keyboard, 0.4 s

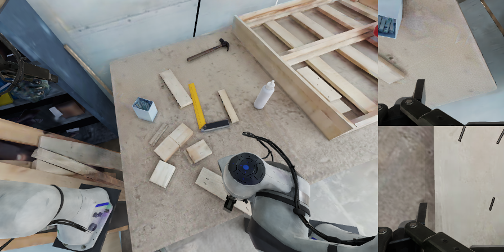R 134 643 39, 12 99 -7, -50 0 -87, 88. L -485 299 352, 7 88 48, -99 0 13, 88. Camera 684, -6 88 48, 100 7 0

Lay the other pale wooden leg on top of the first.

R> a3 f8
